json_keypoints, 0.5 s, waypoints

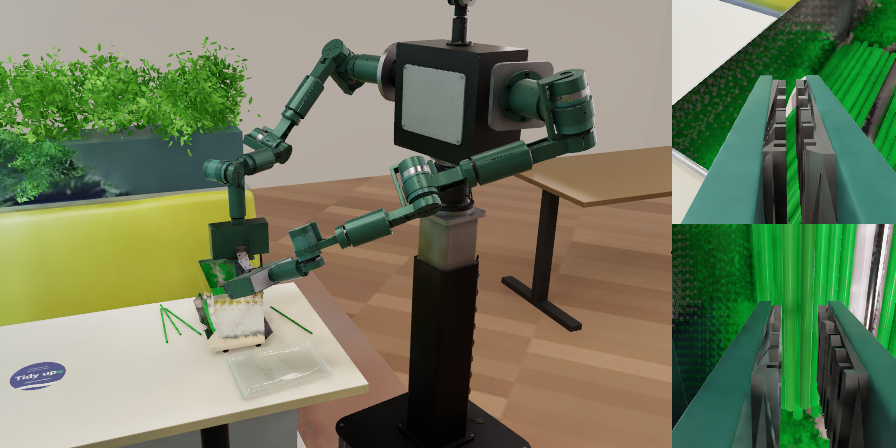R 530 -199 120, 0 0 -100, 97 -22 0, 12. L 610 -81 169, 30 -85 -44, -94 -34 0, 5. Base. Camera 1219 1362 896, -50 -79 -34, -84 54 0
{"right": {"points": [529.7, -199.2, 239.7, 513.8, -195.5, 119.7, 545.3, -202.7, 119.7]}, "left": {"points": [573.8, 20.3, 221.6, 598.5, -85.5, 169.4, 621.7, -77.3, 169.4]}, "base": [0.0, 0.0, 0.000]}

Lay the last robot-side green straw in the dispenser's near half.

{"right": {"points": [506.4, -190.7, 345.1, 488.0, -186.2, 224.7, 530.2, -193.5, 225.6]}, "left": {"points": [573.9, 20.3, 221.6, 599.1, -85.4, 169.4, 621.1, -77.5, 169.4]}, "base": [-0.1, 0.0, 0.000]}
